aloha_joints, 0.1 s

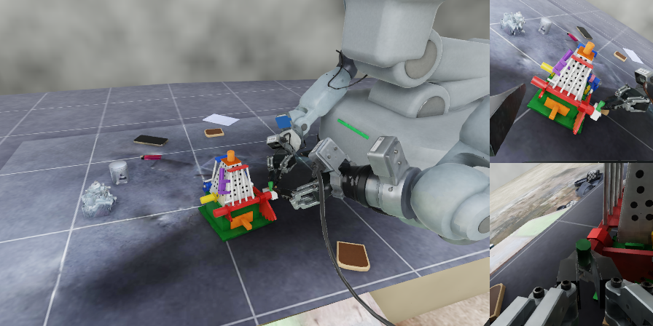R joints 98 -90 -161 73 2 12 -39, 334 68 112, 60 74 -29, 66 -67 -33, 12. L joints 24 -20 62 -72 -85 -25 59, 392 263 275, 37 -89 -27, -79 -45 41, 101. Camera 642 747 584, -28 -83 -48, -95 31 0
[0.420, -0.340, 1.079, -1.258, -1.489, -0.431, 1.034, 1.00, 1.704, -1.570, -2.801, 1.272, 0.033, 0.209, -0.672, 0.12]

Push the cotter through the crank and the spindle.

[0.420, -0.340, 1.079, -1.258, -1.489, -0.431, 1.034, 1.00, 1.703, -1.571, -2.802, 1.266, 0.030, 0.214, -0.672, 0.27]
